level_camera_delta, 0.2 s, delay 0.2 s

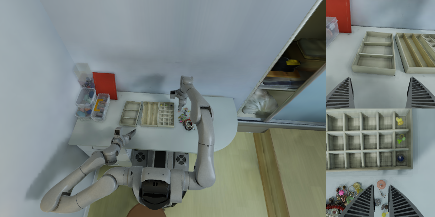R 150 1172 766, -4 100 1, 10 0 100, 30. L -255 1152 557, 9 63 77, 100 -7 -6, 119. Camera 1220, 1 84 55, 100 -1 0

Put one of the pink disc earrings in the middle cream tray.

R500523500500500500501
